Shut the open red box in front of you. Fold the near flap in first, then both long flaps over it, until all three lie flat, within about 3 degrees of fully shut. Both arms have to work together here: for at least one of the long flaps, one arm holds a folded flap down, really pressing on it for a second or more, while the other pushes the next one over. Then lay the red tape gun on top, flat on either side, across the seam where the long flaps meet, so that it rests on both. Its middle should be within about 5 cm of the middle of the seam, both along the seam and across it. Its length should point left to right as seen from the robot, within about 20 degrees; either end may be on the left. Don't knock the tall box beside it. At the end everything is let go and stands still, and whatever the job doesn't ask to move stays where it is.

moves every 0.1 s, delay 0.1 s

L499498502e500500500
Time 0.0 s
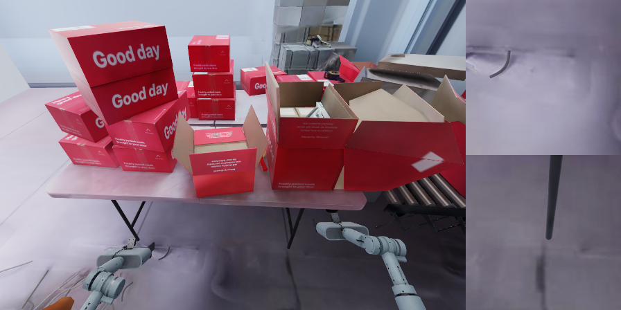C539 R601706374500572569600500500088e605654232 L398717354501574567600499500088e392655214 E500540

L500491508503499500500e500500501
L496482516507498501500e498500502
L493474522509498502500e497500504
L491465528512498502500e496500507
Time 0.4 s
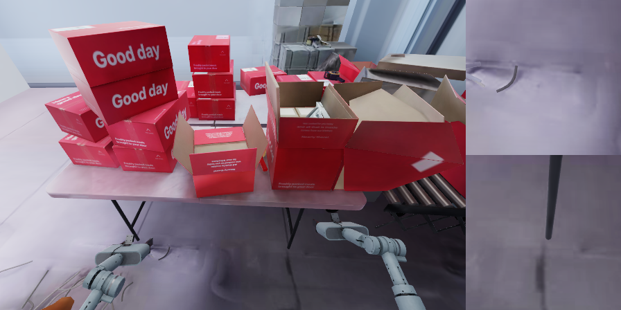C539 R601706374500572569600500500088e605654232 L395712358497569572600501503088e392655215 E500540

L490455534515499502500e494500508
L491448536516499503500e493500510
L494439537519500503500e492500512
L498429538521502503500e491499512
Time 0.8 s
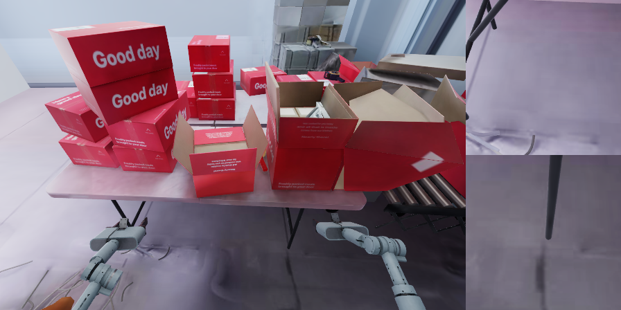C539 R601706374500572569600500500088e605654232 L390692373493550586600505506088e389654219 E500540

L504425534521503503500e491499514
L512419531522506503500e490498515
L520416526522509503500e489498516
L529417520522511503500e488497516
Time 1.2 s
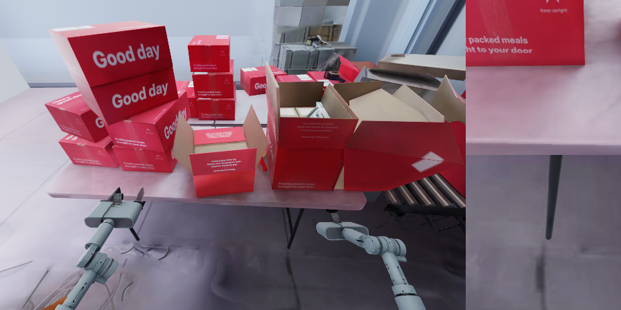C539 R601706374500572569600500500088e605654232 L392658388497519598600509501088e384654225 E500540

L537420513521514504500e487496517
L545428506518516505500e488496518
L551438499515518506500e488495518
L556448493513520508500e487495518
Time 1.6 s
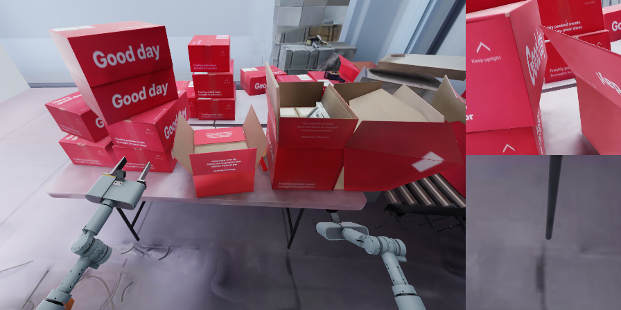C539 R600706374500572569600500500088e605654232 L409626393519490598597518483088e379652232 E500540

L556462488509520509500e488494518
L555477485505520511500e488493518
L551491484502518513500e486493518
L545503484498517513500e487492517
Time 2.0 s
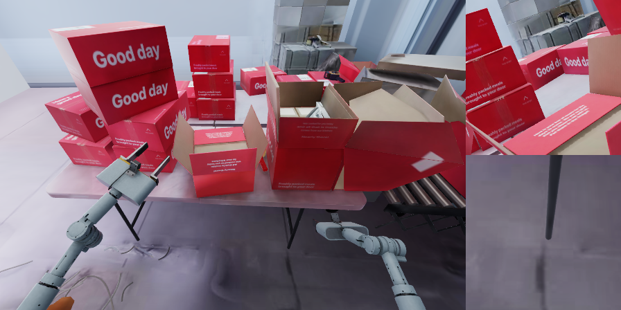C539 R600706374500572569600500500088e605654232 L433613388550486585583536457088e373649240 E500540

L538515484495515515500e487492517
L527524487493512516500e488492516
L516531490492509517500e488491515
L505534494490505516500e489491514
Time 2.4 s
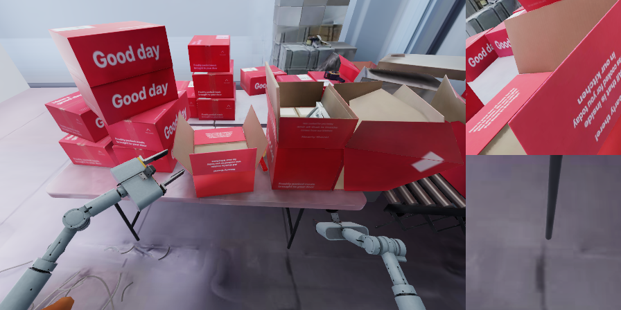C539 R600706374500572569600500500088e605654232 L446622382568507573562548438088e367646247 E500540

L496536496489502516500e490491514
L488535498489500516500e490492512
L480534500489498515500e491492512
L475529502490495513500e492492510
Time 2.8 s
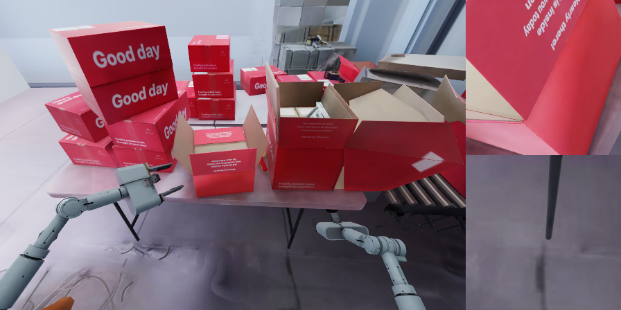C539 R600706374500572569600500500088e605654232 L442639381563537568548549428088e362642253 E500540

L472525503492494512500e492493509
L471520503493493511500e493494508
L472516503493493509500e495494507
L476512503495494508500e496495506
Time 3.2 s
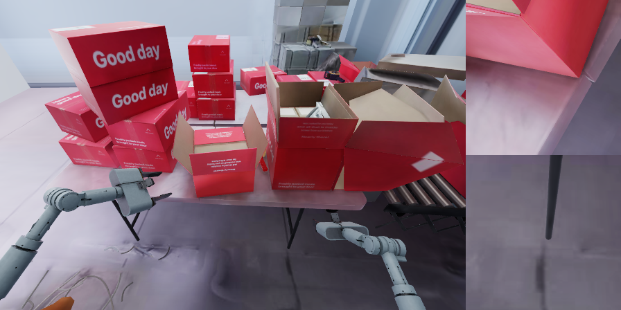C539 R600706374500572569600500500088e605654232 L428650382547557567547548426088e359639256 E500540

L481508502497495506500e496496504
L488504500498496503500e498498502
L496502499498498501500e500499502
Le500500501
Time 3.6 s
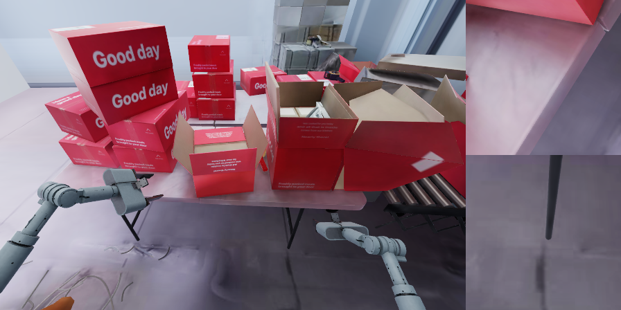C539 R600706374500572569600500500088e605654232 L419654384537564567549548427088e357637258 E500540

L504499499
L504499498
L505499498
L505499498
L505499498
L503500499
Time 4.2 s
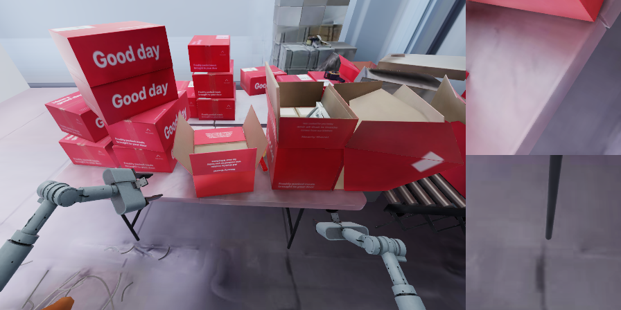C539 R600706374500572569600500500088e605654232 L419654384536564567549548427088e357637259 E500540

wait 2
R499500495 B505500500
R499501490 B510499500
R500500489 B514499500
R500501488 B518499500
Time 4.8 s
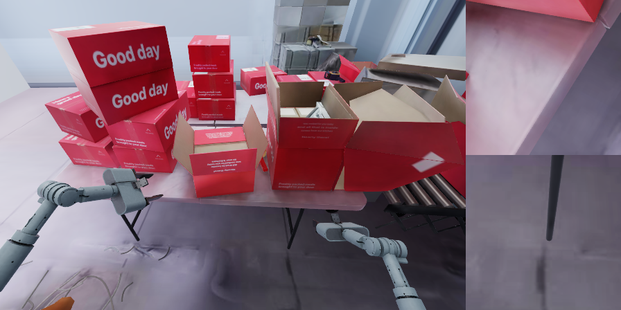C539 R600706373500572570600500501088e605654231 L419654384537564567549548427088e357637259 E500540

R499500488 B519499500
R499500488 B520498500
R500501488 B520498500
R500501488 B520498500
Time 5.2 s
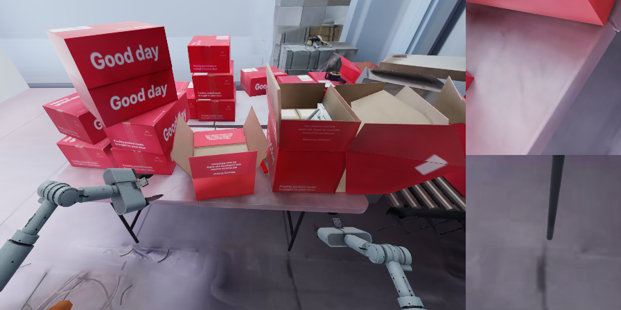C539 R602705371500572570600500501088e608654229 L422653387537564567548548427088e360636262 E500540

R499500488 B520498500
R499501488 B519498500
R500501488 B519498500
R500500488 B519498500
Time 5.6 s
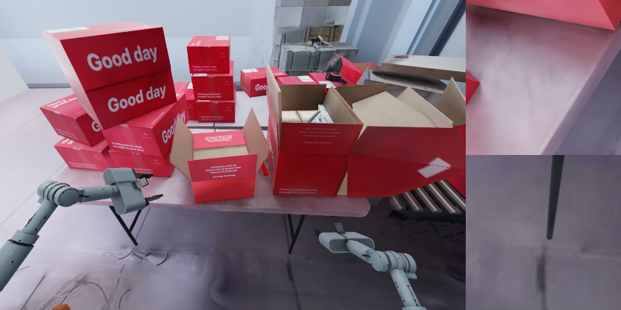C540 R602706363500572569600500501088e608655221 L421654384536564567549548427088e359637259 E500540

R500500488 B520498500
R499501488 B520498500
R499501488 B520498500
R500501488 B520499500
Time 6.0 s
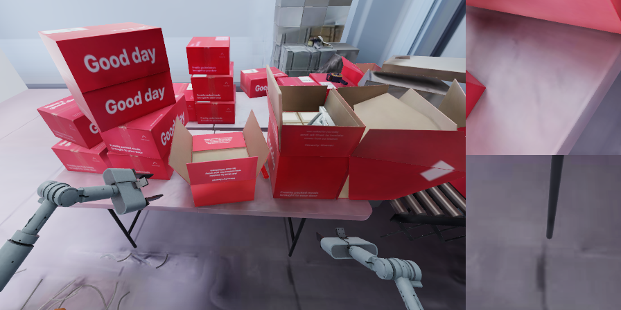C539 R599708364499572569600500501088e607656222 L418656389536564567549548428088e357639264 E500540

R500501488 B520499500
R499501488 B519498500
R499500488 B519498500
R500500488 B519498500
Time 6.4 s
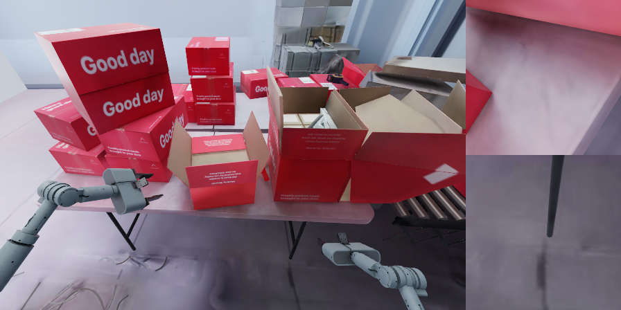C540 R598702354500572569600500500088e605649212 L419649387537564567548548427088e356632262 E500540

R500501488 B520498500
R500501488 B520498500
R499500488 B520498500
R499500488 B520498501
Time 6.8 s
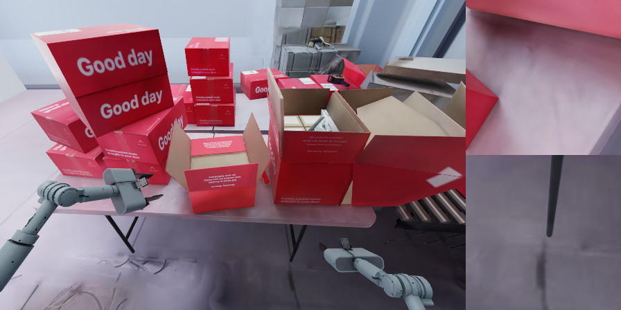C540 R600710356498572569600500503088e612656215 L420657388535564568550548428088e361641261 E500540

R500501488 B520498501
R500501488 B519498500
R500501488 B519498500
R499500488 B519499500
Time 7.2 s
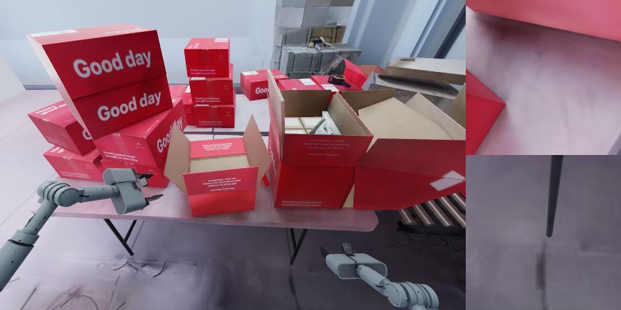C539 R602708349500572569600500501088e610653208 L422655390536564567549548427088e360639265 E500540

R499500488 B520499500
R500501488 B520499500
R500501488 B520498500
R500500488 B520498500
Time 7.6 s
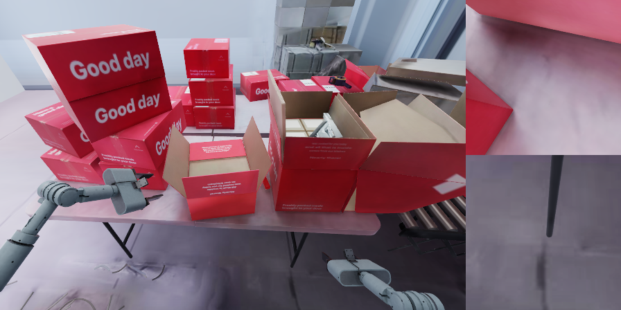C540 R601710341499572569600500501088e611653200 L421657386536564567549548428088e360640261 E500540

R499500488 B520498500
R499501488 B520498500
R500501488 B520498500
R500501488 B519498500
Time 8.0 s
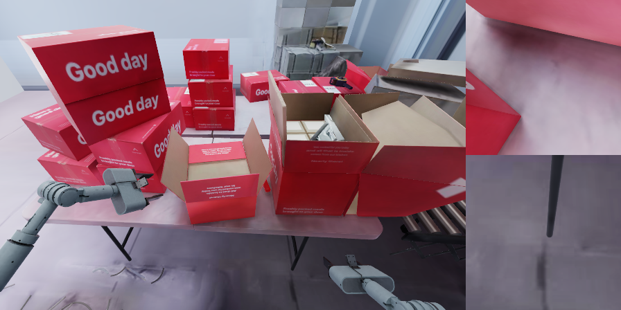C540 R599708337499572569600500501088e609650195 L420656387536564567549548427088e358639262 E500540

R500500493 B514498500
B509499500
B505499500
hold
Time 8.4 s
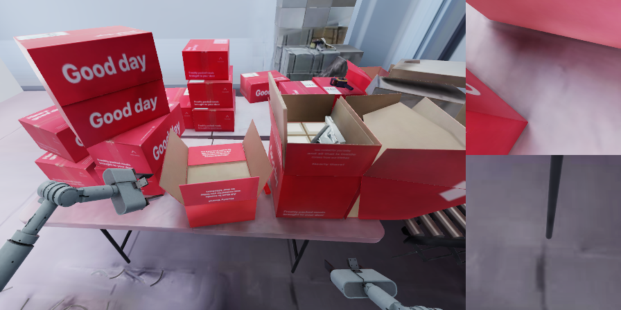C540 R597706329500572569600500501088e607647188 L418653383536564567549548427088e356637257 E500540

hold
E529554
E529554
E510519
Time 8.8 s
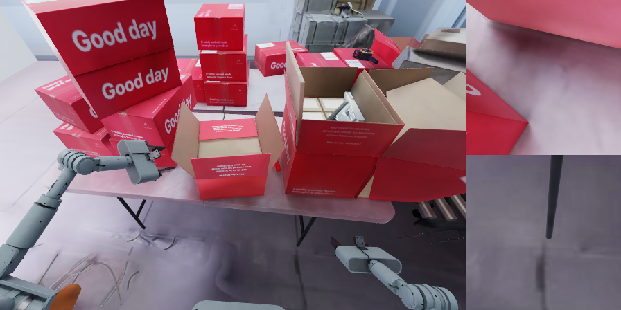C546 R604705324504572569600500495088e606646182 L429652388540564565544548424088e359636267 E504547

hold
hold
R496493501502499500460
R491485501504497500460
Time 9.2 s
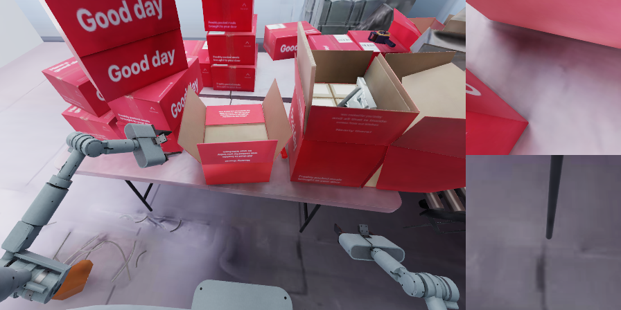C550 R607703320506572569600500492079e604645177 L434651390543564564542548423088e361634271 E506550

R484473501507494501460
R479462502510492501460
R475454502512490500461
R473450502513489500479
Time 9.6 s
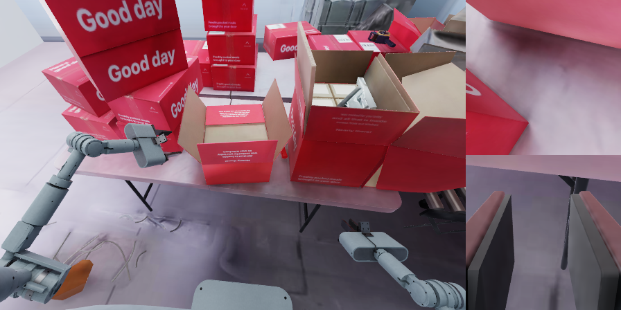C550 R600689321498562578600502501010e609642173 L434651390543564564542548423088e361634271 E506550

R470451504514489501500 Le493496501
R467453505514489501500 Le493495501
R462460511512492500500
R457467517509495500500
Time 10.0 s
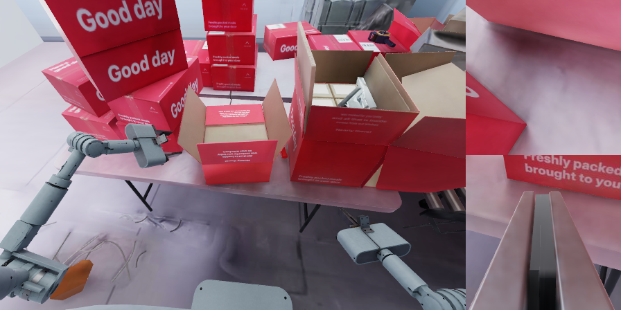C550 R586668323484545588599501517000e617638170 L434651389543564563542548423088e359634271 E506550

R452475523506498501500
R449482527504501501500
R447486529504502502500
R447488530504501502500
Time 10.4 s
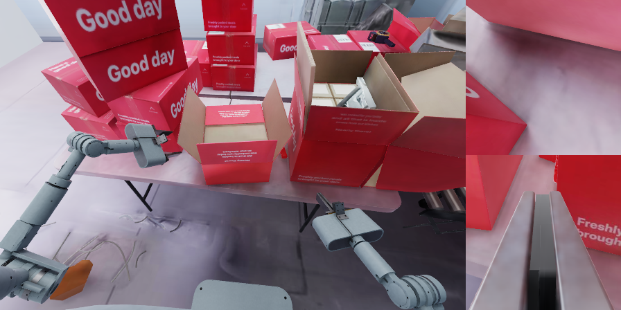C550 R565658333482536592598499519000e599645177 L434651389543564563542548423088e359634271 E506550

R447490530503501501500 Le494496501
R446489530503502501500e431499524 Le493496501
R447489529503502502500e436494523
R447489529503501502500
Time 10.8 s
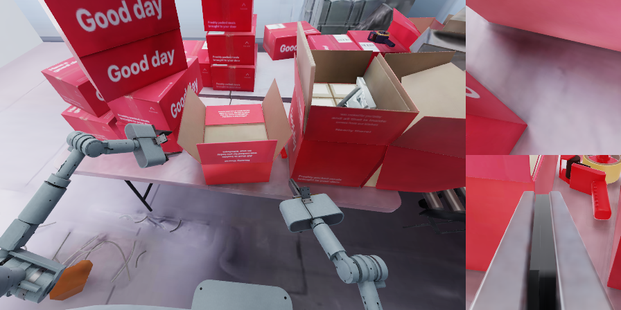C550 R543654346484532593599499517000e572647188 L434651390543564563542548423088e358633272 E506550

R451488533503501501500
R458490535503501501500
R465491542500501501500 L501500501500500500460
R471492549 L502499502500500500460
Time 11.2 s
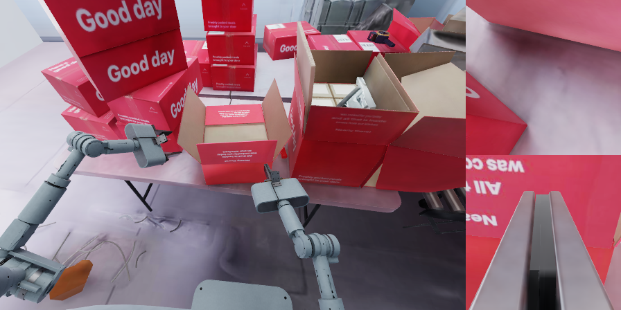C550 R523651360485528595599500515000e553643201 L434651390543564563542548423079e358632272 E506550

R479491552496500500500e496500563 L504499503500500500460
R485493550494499499500e508502566 L506499504500500500460
R494496549492499497500 L508498505501500500461e500496508
R497503547488500498500 L508498505501500500479e500495509
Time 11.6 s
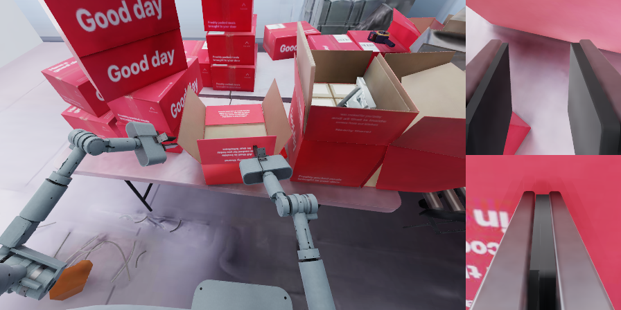C550 R516649381486536592599500515000e548641226 L436650391543564564542549423011e358632274 E506550

R498510544487500498500e510486565 L507499505
R497517541486500498500e519485567 L507499505
R500522535487500497500 L506498504
R500526528488500498500 L505499503
